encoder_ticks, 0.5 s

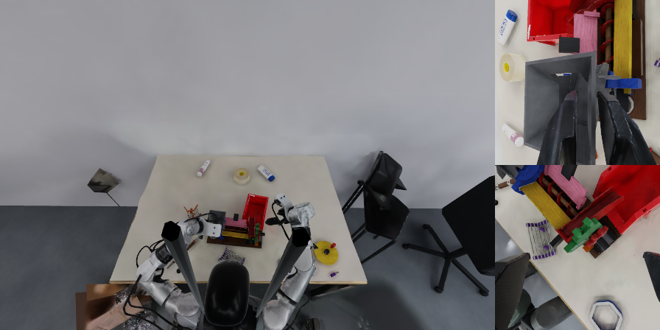R joints -123 -56 87 52 49 63 91, 348 -142 263, 17 60 -78, 68 -64 -35, 82. L joints -85 79 -44 -18 -24 34 -61, 322 103 226, 46 -48 -75, -82 8 -56, 15. Camera -49 -47 1061, 65 3 -76, 6 -100 1
652,1407,3040,2639,2609,2766,3086,82,1079,2949,1546,1846,1778,2431,1349,15

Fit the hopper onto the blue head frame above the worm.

652,1407,3040,2639,2609,2766,3086,82,1068,2997,1569,1842,1748,2415,1311,16
